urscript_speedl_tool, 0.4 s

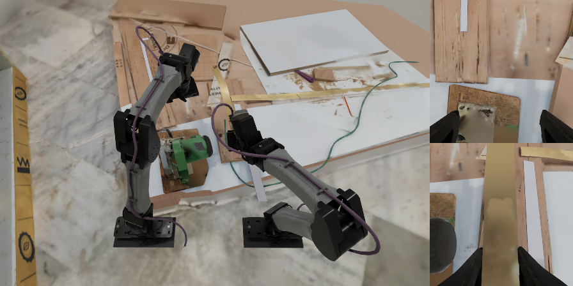R 91 727 450, -15 70 70, 98 1 20, 28. L -120 697 603, -14 92 36, 94 2 34, 69. Camera 903, 2 87 49, 100 -2 0

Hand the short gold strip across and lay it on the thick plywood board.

speedl(in_tool([-0.112, 0.025, -0.020, -0.06, -0.01, 0.07]), a=5) # right
rq_move(229) # right
speedl(in_tool([0.048, -0.136, 0.013, -0.01, 0.07, 0.03]), a=5) # left
rq_move(38) # left
